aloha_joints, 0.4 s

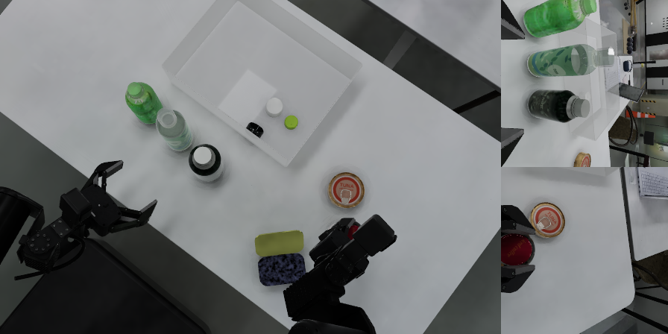R joints -22 -45 25 -92 -83 46 -45, 553 -341 138, 63 -12 -77, -18 -98 0, 37. L joints -18 41 -78 -113 48 -1 62, 388 45 111, 89 -17 -42, -19 -98 0, 96. Camera 409 -205 1027, 14 11 -98, 61 -80 0
[-0.323, 0.713, -1.355, -1.976, 0.842, -0.010, 1.085, 0.90, -0.388, -0.785, 0.440, -1.612, -1.444, 0.797, -0.783, 0.35]

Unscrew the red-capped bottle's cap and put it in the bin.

[-0.323, 0.713, -1.355, -1.976, 0.842, -0.010, 1.085, 0.90, -0.396, -0.795, 0.426, -1.635, -1.483, 0.821, -0.817, 0.00]
